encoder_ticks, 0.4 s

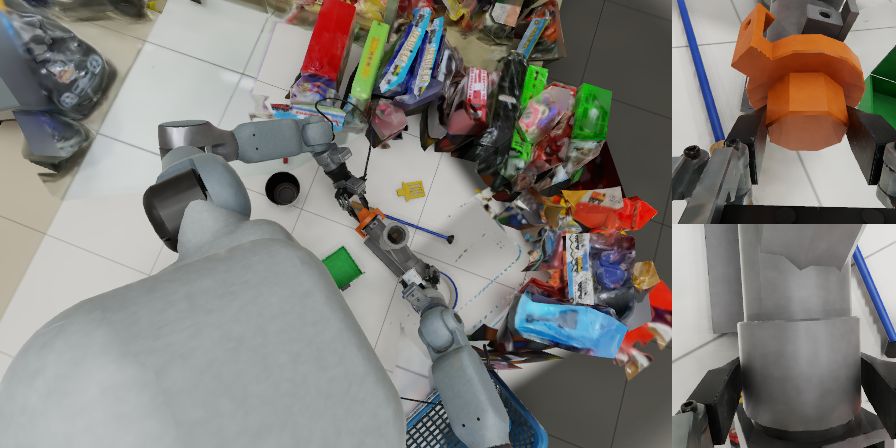R joints -15 43 -74 99 3 -27 -12, 346 -75 94, 28 38 -88, 91 19 38, 68. L joints 71 -49 -11 -76 -14 -5 65, 288 165 112, 7 -83 -56, -93 -25 25, 46. Camera 109 29 1191, 8 14 -99, 86 -51 0
1872,2539,1205,3180,2087,1745,1917,68,2855,1495,1920,1186,1892,1994,2784,46

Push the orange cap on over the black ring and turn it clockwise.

1872,2539,1205,3180,2087,1745,1917,26,2854,1490,1922,1183,1897,1995,2778,0
